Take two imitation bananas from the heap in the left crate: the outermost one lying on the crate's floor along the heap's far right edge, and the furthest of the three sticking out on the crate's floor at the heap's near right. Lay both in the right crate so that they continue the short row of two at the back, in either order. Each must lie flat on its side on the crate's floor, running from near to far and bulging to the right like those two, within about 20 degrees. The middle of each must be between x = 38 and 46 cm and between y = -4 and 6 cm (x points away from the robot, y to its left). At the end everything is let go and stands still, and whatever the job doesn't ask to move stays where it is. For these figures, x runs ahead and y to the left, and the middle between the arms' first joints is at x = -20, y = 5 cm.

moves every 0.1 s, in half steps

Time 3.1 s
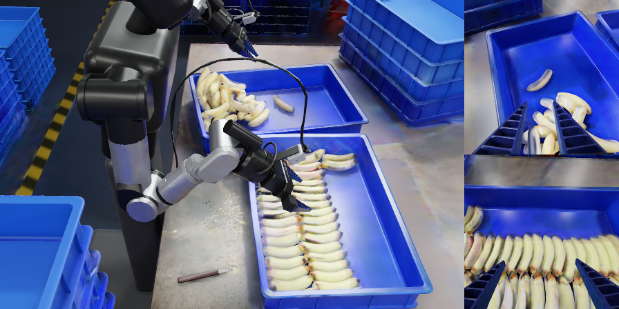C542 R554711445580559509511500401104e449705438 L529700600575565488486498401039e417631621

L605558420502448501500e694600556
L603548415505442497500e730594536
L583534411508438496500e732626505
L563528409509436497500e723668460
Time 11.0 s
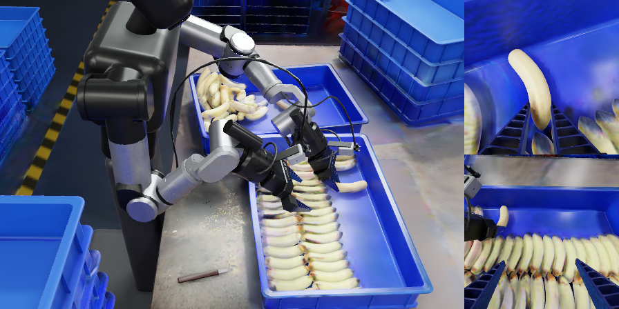C542 R554711445580559509511500401104e449705438 L590745483559577475468494405030e507663543

L500506500500500500514
L499504502500500500510
L499502502500500500507
hold
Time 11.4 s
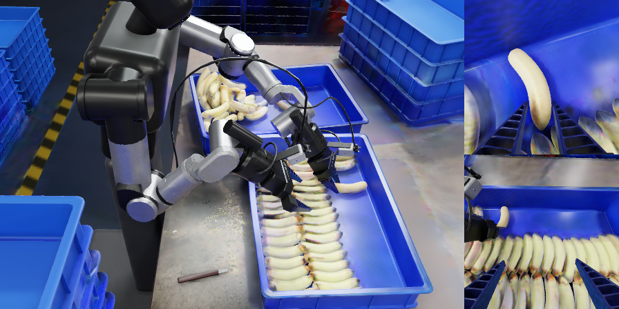C542 R554711445580559509511500401104e449705438 L590746483559577475468494405039e507662543

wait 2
L495482503
L488462505
L484432503
L479414502
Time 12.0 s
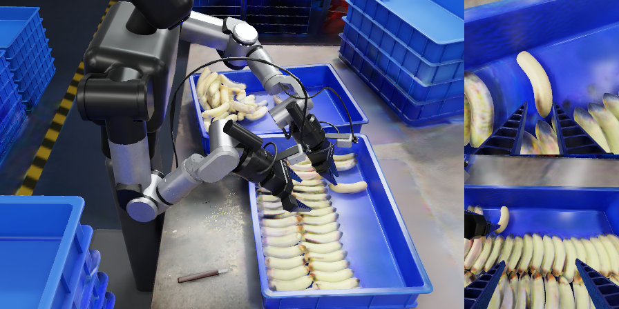C542 R554711445580559509511500401104e449705438 L587736486559577476469495405039e510658552

L475412505492518491500
L469422511484534484500
L457436530483536482500e483494637
L449440534481534479500e468504633
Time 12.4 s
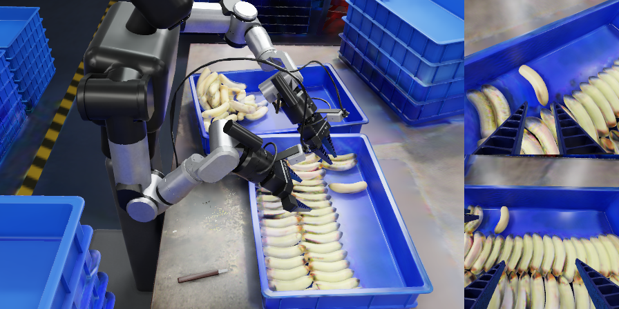C542 R554711445580559509511500401104e449705438 L581720491561566456448491415039e509652576

L442448544481530481500
L437452551483528482500
L432460562483524482500
L429466570485522482500
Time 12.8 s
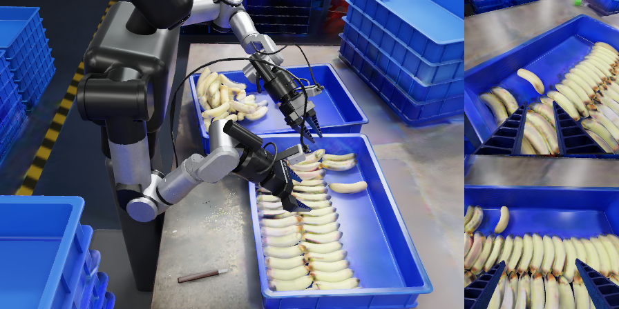C542 R554711445580559509511500401104e449705438 L569710503559549436431490428039e496651601

L423476578486520485500
L421478582486516485500e392508589
L420488586488512486500e383510576
L420492588488510486500
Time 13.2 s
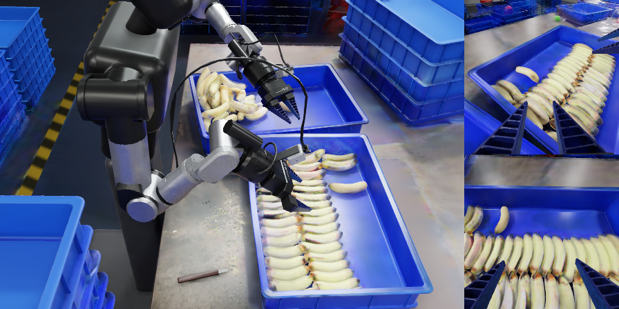C542 R554711445580559509511500401104e449705438 L552705521556535425422493438039e474651619

L419502590494510486500
L421506590498510487500
L422512586504512487500
L425518585511512487500
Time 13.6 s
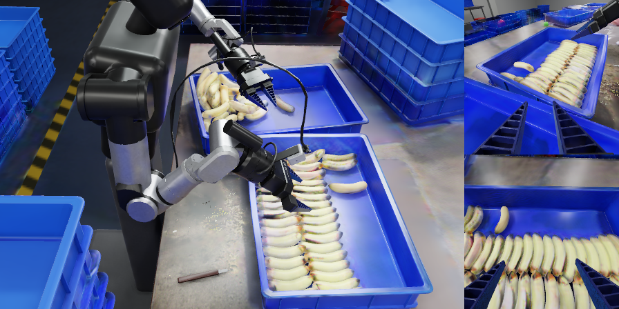C542 R554711445580559509511500401104e449705438 L535706538552529420416503447039e454646626

L430524581519518487500
L433530577525526487500
L440534569535536488500
L444538564543544491500
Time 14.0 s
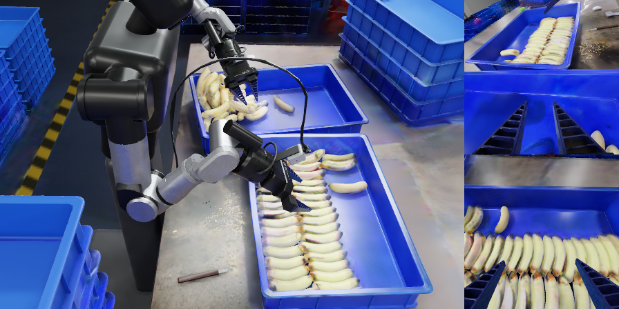C542 R554711445580559509511500401104e449705438 L520713553535543417406520471039e451634627

L451536556544554495500
L456538551544558499500
L469534545544560499500
L474532536543562503500
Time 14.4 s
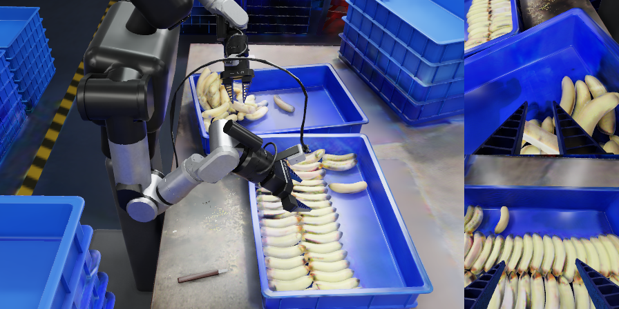C542 R554711445580559509511500401104e449705438 L509722564498570429405520523039e458632625

L481530526538560506500
L487528521533558508500
L491526516529552509500
L494522511525546508500
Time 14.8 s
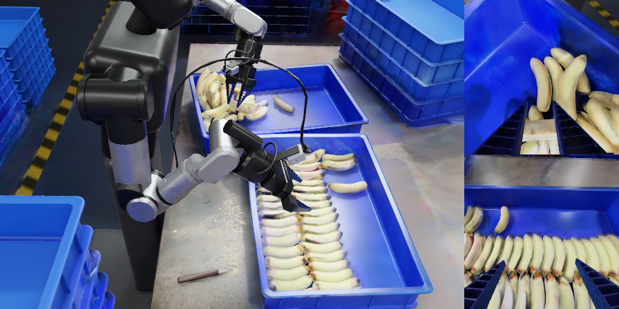C542 R554711445580559509511500401104e449705438 L504729569468584456422503563039e469643622

L499510504513526504500
L503500497502506501500
hold
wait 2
L501514496508500507500
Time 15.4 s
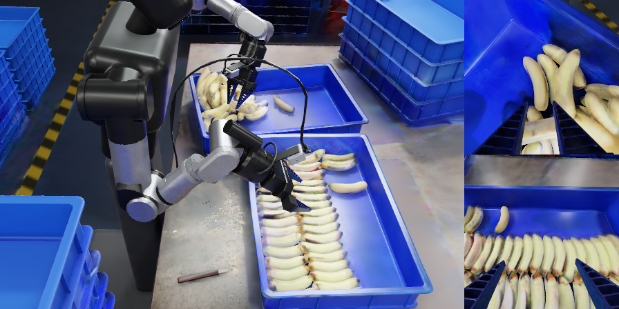C542 R554711445580559509511500401104e449705438 L504730570463585463427498568039e474646620

L500526494516500516500
L499534489520500523500
L501540492524500524500e569528448
L501538492522502524500e570512445
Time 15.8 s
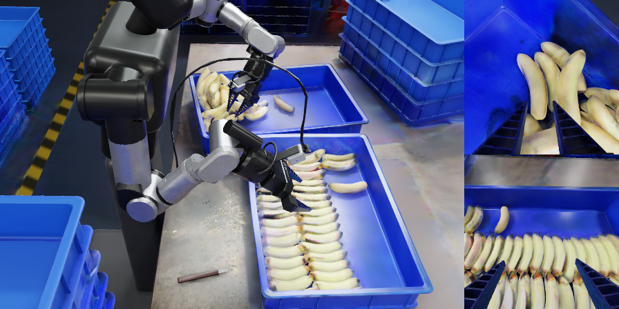C542 R554711445580559509511500401104e449705438 L503738568449582475429476566039e485653612

L501532496521502521500
L499528497513500511500
L496524499
L496516501e510486495
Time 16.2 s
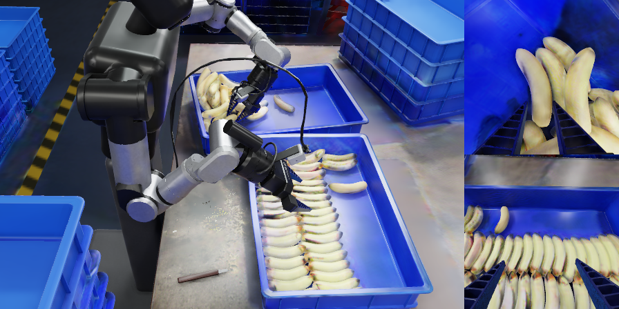C542 R554711445580559509511500401104e449705438 L502743567443580482432466564039e492655605

L496510499e513478494
L501502504500500500461
L500500500500500500461
L502500501500500500470
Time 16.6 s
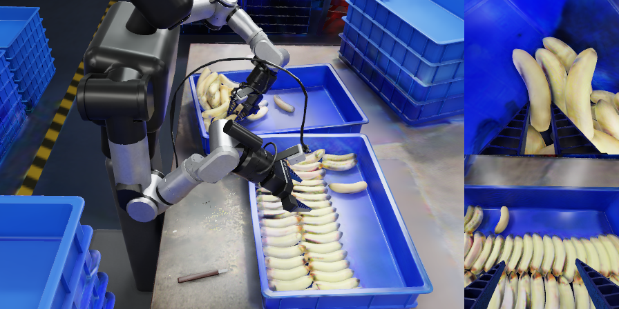C542 R554711445580559509511500401104e449705438 L502744567442580482432465564030e493652605

L502500501500500500470
L502500501500500500470
hold
hold
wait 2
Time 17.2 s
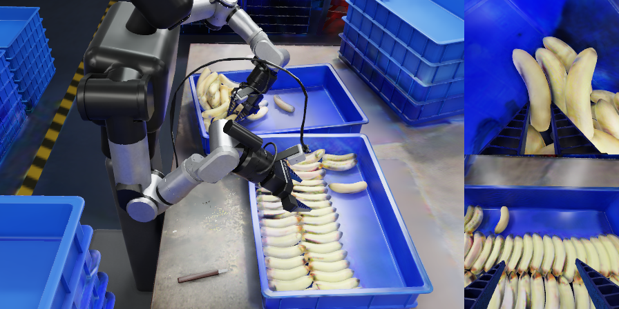C542 R554711445580559509511500401104e449705438 L502744567442580482432465564030e493653605

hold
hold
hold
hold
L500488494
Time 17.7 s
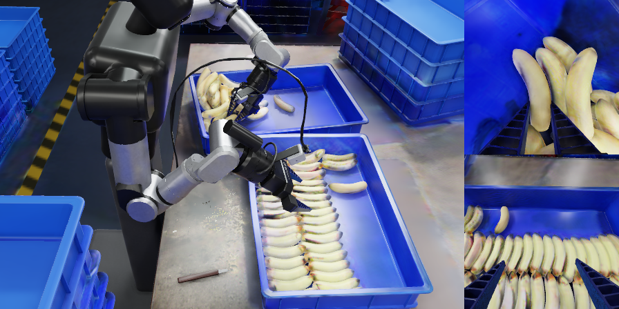C542 R554711445580559509511500401104e449705438 L502744567442580482432465564030e493652605

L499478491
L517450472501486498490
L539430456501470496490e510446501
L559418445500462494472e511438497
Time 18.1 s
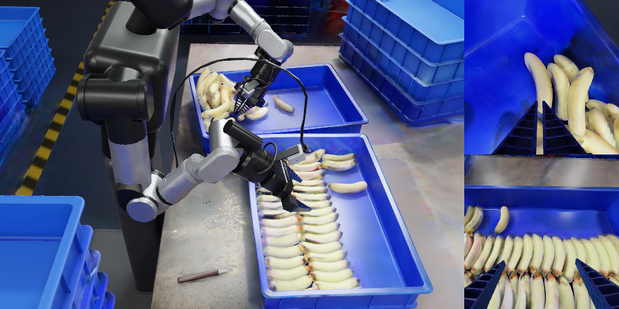C542 R554711445580559509511500401104e449705438 L508732560447581473422466553005e494645605

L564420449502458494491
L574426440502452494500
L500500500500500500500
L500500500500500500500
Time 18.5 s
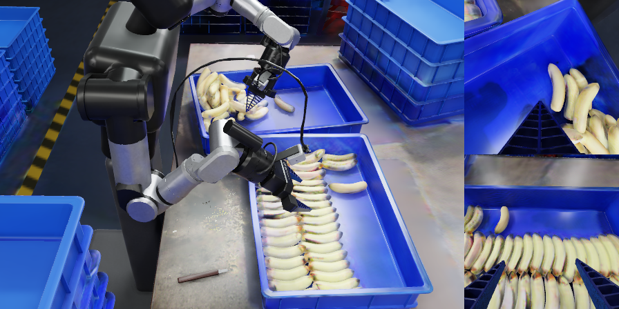C542 R554711445580559509511500401104e449705438 L516724554454582466413467538000e495640605

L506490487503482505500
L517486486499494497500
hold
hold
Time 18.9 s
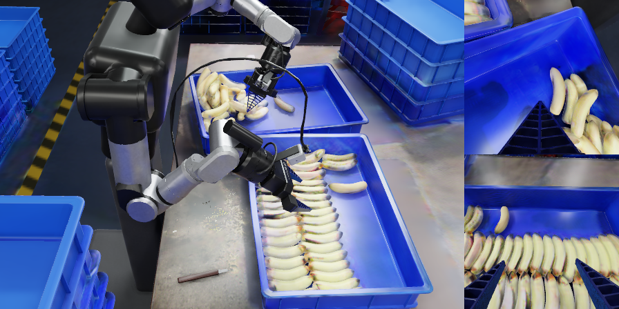C542 R554711445580559509511500401104e449705438 L517722552456582464412467533000e494639605

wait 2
L489504509495506494539
L478510516493512489539
L464518528486518483527
L456522534482524477508
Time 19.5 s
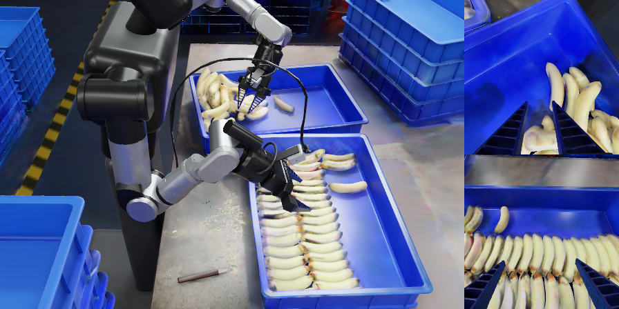C542 R554711445580559509511500401104e449705438 L512725557461584462413479545037e488638611

L450524539483524476500
L449522534483526476500
L460516527488520484500
L474510517492512491500
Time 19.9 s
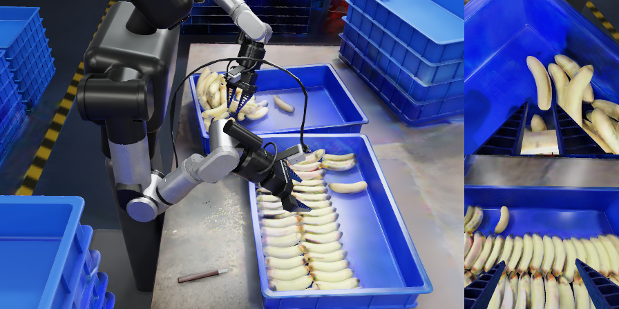C542 R554711445580559509511500401104e449705438 L504729563467585459420497560038e477635618

L490504505495504494500
L496502501
hold
hold
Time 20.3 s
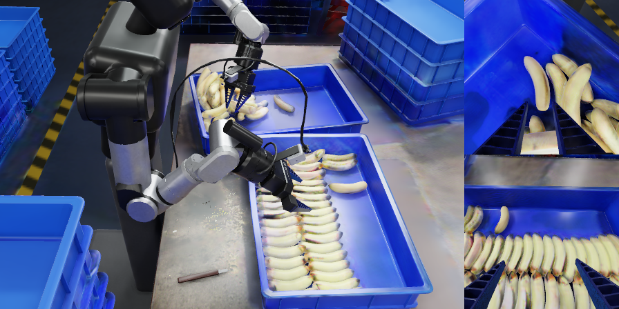C542 R554711445580559509511500401104e449705438 L503730564468585458420499560038e476635619

hold
L499512497503500505500
L497524497507500511500
L494536494510500516500
L495542494512500516500
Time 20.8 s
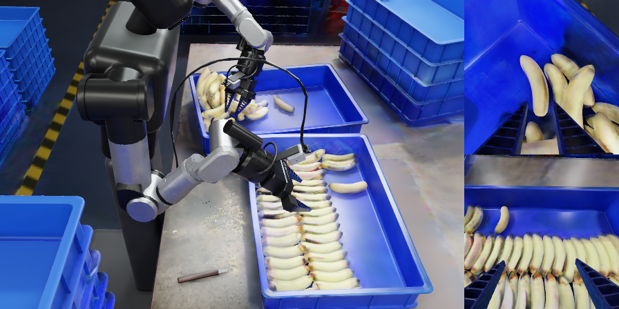C542 R554711445580559509511500401104e449705438 L502736563461584463421489560038e481639616

L495542494512502514500
L497536497512500514500
L497528497506500508500
L496524499
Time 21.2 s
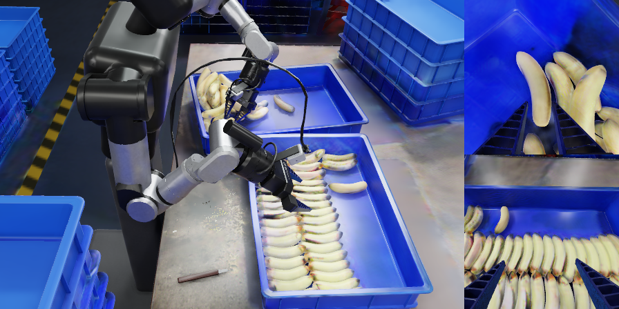C542 R554711445580559509511500401104e449705438 L501742562454583468422480559038e487645612

L494518498
L494512498
L498506499500500500462
L499504502500500500462
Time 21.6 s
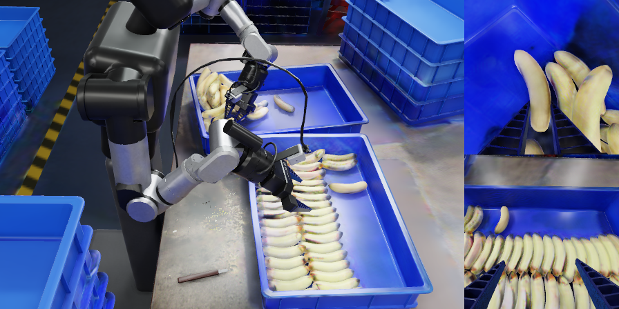C542 R554711445580559509511500401104e449705438 L500744561454583468422480560030e487646611

L500502500500500500470
L500502500500500500470
L500502500500500500470
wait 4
L499490496
L499478491
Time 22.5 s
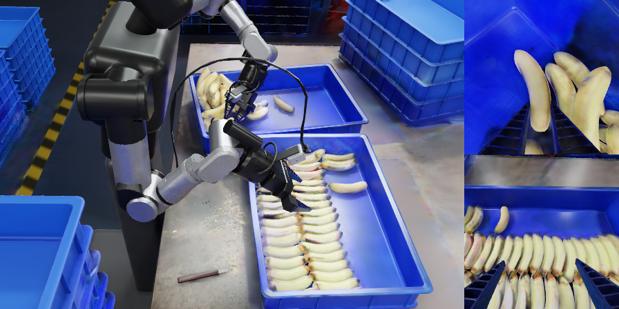C542 R554711445580559509511500401104e449705438 L500743561454583468422479559030e487645612

L521444475500482500490
L541416458500466500490
L562404450499456496490
L567404448499448496490
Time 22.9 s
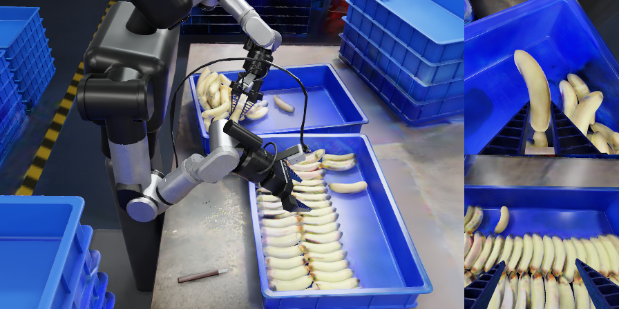C542 R554711445580559509511500401104e449705438 L509727553465583457408479534030e486638613

L581420442499442496490
L588436434499440496490
L599460427499440496490
L606476423499438496490
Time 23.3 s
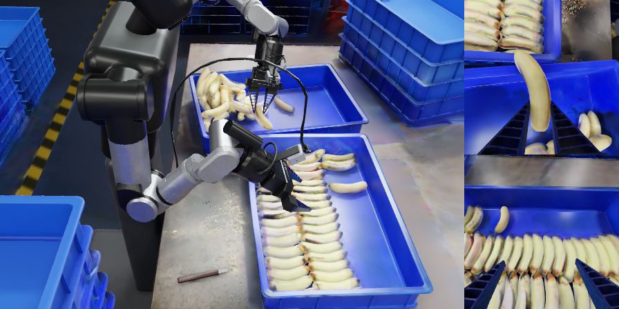C542 R554711445580559509511500401104e449705438 L529716538491584446403481488030e488633611

L608490419499438497490
L610496419499438497490
L610500419499438496490
L611500422501438496490
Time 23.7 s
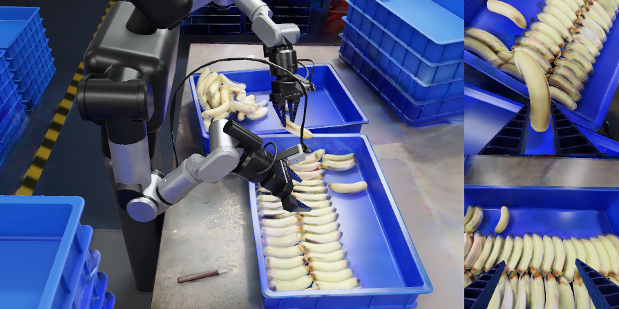C542 R554711445580559509511500401104e449705438 L553716521519584448420482442030e498633600

L604510424501442498490
L601520427501446496490e554516408
L594538435501450496490e547530404
L587546437499454497490
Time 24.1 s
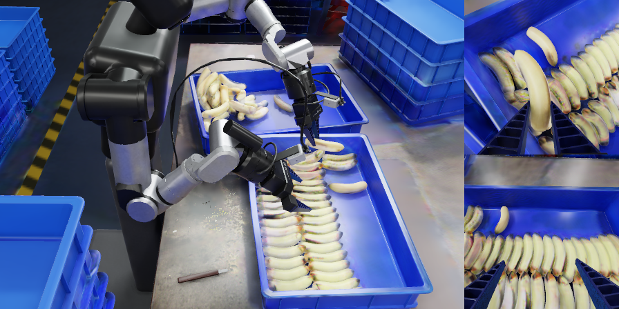C542 R554711445580559509511500401104e449705438 L574722506539583460450483415030e509637580

L585556445501456498490
L587558446501456496490
L567544462503466499490
L544530480503478499490
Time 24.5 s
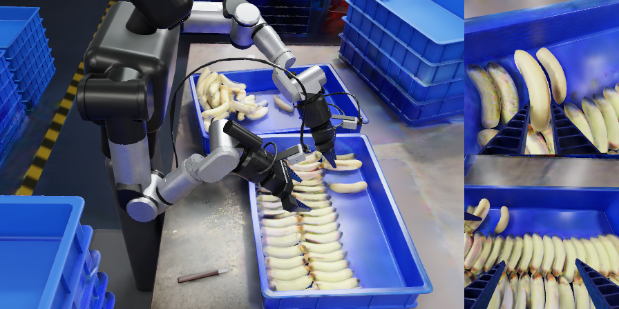C542 R554711445580559509511500401104e449705438 L588733496549583473474484405030e513646558

L527512496501488498490
L508504501
L503498503
hold
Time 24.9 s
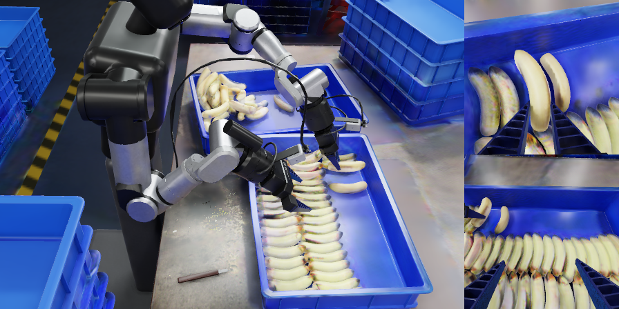C542 R554711445580559509511500401104e449705438 L590734495550583475477484404030e512649554

hold
L501512498
L501526498
L501534498
L503536499
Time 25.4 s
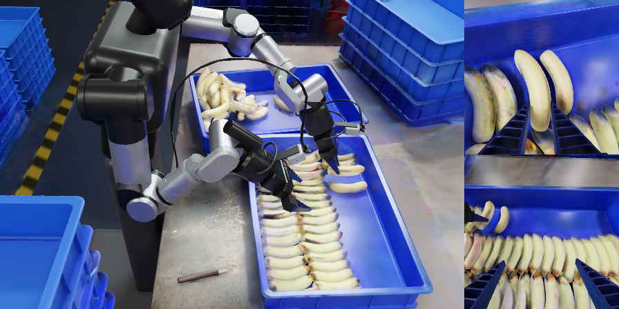C542 R554711445580559509511500401104e449705438 L591739495550583474477484404030e511652552

L502530501
L500522500
L502512501
L500510500
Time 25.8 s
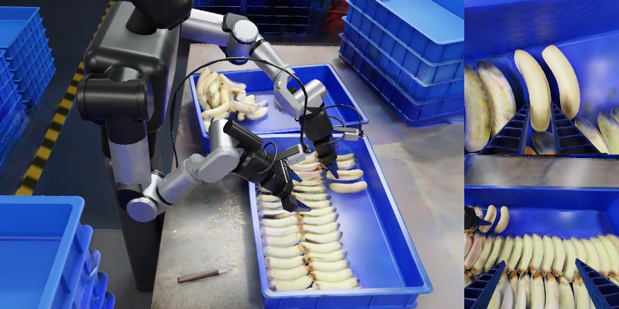C542 R554711445580559509511500401104e449705438 L591743495550583475477484404030e510655550

L500506500498500499514
L499502497498502499506
hold
hold
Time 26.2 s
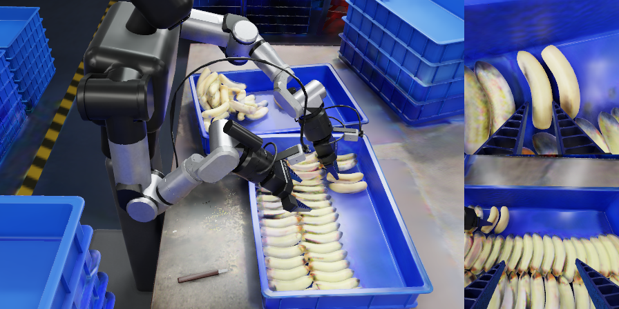C542 R554711445580559509511500401104e449705438 L591743495550582473477483404036e510655550

hold
hold
L497488503
L494474505
L490448505
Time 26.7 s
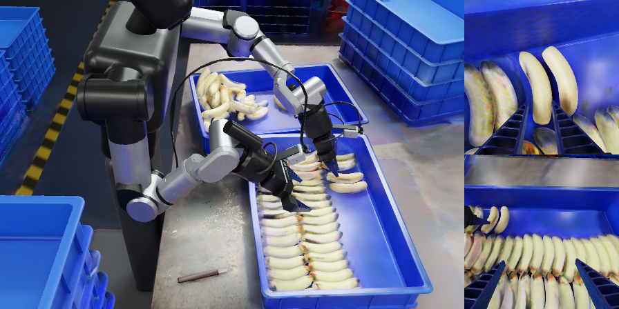C542 R554711445580559509511500401104e449705438 L590739496550583473477483404036e511652554

L481432507
L479420508502502501514
L475416507502502501514
L482432503501502498508
